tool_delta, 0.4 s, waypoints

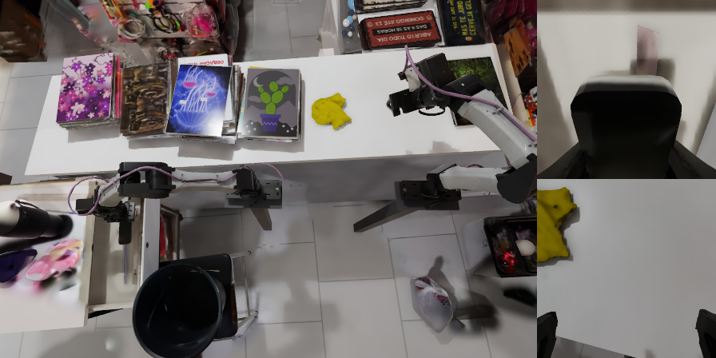R 387 848 500, -14 88 45, 95 -1 32, 89. L -628 1125 172, -20 97 -11, 97 21 8, 42. Camera 1048, -5 96 27, 100 5 0

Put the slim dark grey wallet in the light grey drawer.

R500500500500500500501 L501487555518501498489
